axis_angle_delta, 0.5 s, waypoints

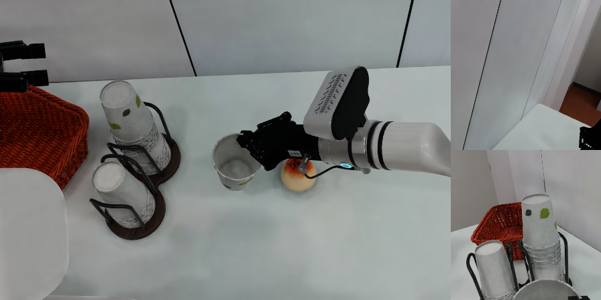R 373 -102 162, 30 85 -43, 92 -38 -11, 3. L 400 156 320, 31 -88 -35, -87 -41 27, 62. Camera 5 -195 806, 47 16 -87, 7 -99 -15

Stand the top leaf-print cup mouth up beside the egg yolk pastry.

right position: 0.2 -0.4 -4.7; rotation: -0.88 0.43 -0.20 11.0; gripper: 0.0
left position: -0.1 0.2 -6.8; rotation: 0.28 -0.89 -0.35 13.6; gripper: 6.2
